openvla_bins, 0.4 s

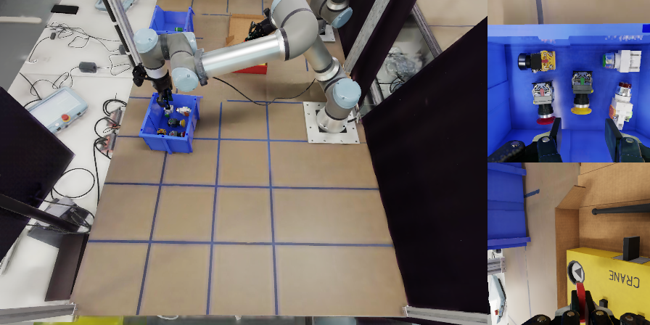R 21 -667 1361, -79 26 56, 62 39 68, 7. L -320 -253 1071, -3 46 89, 9 -88 46, 44. Camera 1020, 3 -46 -89

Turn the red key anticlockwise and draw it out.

128 135 142 128 128 128 1 128 128 128 128 128 128 128
